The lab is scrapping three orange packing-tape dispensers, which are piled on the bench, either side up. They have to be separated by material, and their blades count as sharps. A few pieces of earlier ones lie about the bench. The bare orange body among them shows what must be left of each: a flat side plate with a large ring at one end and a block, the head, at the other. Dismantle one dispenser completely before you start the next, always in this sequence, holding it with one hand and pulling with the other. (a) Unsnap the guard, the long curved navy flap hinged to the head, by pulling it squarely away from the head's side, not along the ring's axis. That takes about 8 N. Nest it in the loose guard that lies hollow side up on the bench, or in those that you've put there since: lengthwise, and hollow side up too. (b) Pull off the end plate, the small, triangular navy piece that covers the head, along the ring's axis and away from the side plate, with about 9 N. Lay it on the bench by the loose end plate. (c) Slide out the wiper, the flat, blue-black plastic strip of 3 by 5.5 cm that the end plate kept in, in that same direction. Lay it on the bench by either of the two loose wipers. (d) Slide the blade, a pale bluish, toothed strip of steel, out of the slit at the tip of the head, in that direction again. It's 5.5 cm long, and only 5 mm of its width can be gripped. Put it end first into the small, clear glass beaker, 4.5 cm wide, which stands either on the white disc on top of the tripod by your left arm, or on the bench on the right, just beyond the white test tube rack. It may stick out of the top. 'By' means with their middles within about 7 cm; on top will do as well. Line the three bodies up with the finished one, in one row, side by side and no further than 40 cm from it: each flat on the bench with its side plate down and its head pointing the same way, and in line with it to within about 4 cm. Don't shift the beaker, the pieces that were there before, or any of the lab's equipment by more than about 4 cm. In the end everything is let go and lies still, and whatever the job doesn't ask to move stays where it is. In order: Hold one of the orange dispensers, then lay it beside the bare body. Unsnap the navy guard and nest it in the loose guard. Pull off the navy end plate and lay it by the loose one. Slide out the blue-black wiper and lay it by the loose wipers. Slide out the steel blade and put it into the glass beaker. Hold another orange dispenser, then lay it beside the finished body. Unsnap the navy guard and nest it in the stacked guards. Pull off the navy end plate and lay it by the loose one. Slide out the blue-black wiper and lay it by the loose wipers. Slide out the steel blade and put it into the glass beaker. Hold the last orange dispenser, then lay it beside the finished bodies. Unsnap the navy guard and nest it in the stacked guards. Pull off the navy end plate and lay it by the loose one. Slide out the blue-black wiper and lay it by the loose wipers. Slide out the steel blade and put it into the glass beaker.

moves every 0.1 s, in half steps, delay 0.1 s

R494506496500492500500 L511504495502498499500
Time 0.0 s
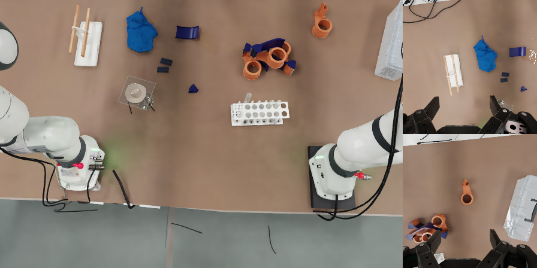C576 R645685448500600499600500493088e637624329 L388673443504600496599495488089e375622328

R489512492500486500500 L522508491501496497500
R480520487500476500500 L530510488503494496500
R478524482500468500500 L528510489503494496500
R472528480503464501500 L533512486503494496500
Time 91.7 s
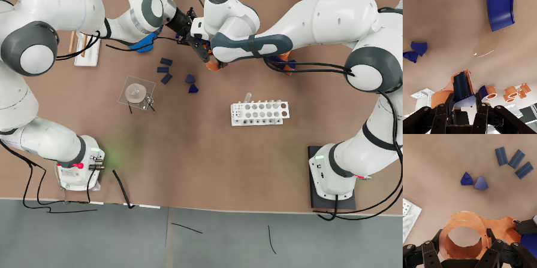C576 R513753393500600498443501582078e603635334 L499743412563578496530481593042e396630339

L503492501
L500482500
L502460499
L504444498
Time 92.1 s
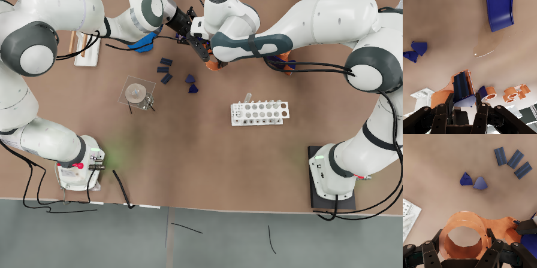C576 R513752394500600499443501582078e603635334 L499740412562578496530482594042e395629337

R503508496 L505454497
R503510496 L505478497
hold
R501492502 L496506502
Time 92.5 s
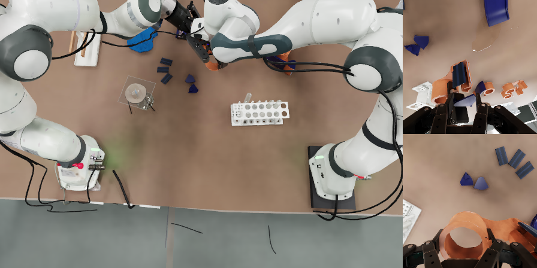C576 R513753394500600498443501582077e603635334 L499736412562578496529482594042e394628335

L499496503
hold
hold
hold
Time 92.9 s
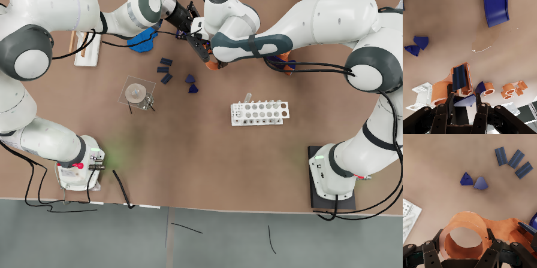C576 R513753394500600498443501582077e603635334 L499736412562578496530482594042e394627333

hold
L478486486499496503490
L454474474498492505490
L458476474500494504490
L463478471498494505490
L461482470497490508490
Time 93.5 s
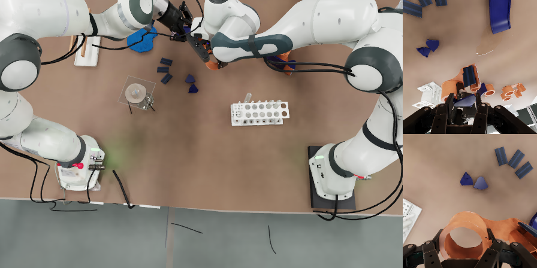C576 R513753394500600498443501582077e603635334 L492731407560580498526484595042e390622324

L445470460498488510490
L458472443500488509490
L478488433497488508490
L491498431499488507490
